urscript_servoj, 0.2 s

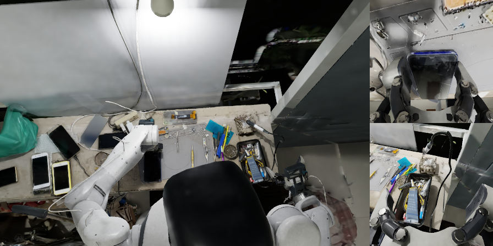R joints -157 -82 130 -132 -64 -36 -2, 247 -347 202, 93 24 -27, 26 -97 2, 126. L joints 61 -64 -36 -84 42 37 -80, 375 170 15, 1 0 -100, -4 -100 0, 76. Camera 33 38 1364, 32 -2 -95, -8 -100 -1
servoj([-2.7442, -1.4395, 2.2610, -2.2976, -1.1222, -0.6239, -0.0264]) # right
rq_move(0) # right
servoj([1.0729, -1.1124, -0.6330, -1.4647, 0.7268, 0.6494, -1.3914]) # left
rq_move(101) # left

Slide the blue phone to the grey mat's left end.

servoj([1.0739, -1.1085, -0.6346, -1.4612, 0.7214, 0.6417, -1.3928]) # left
rq_move(77) # left
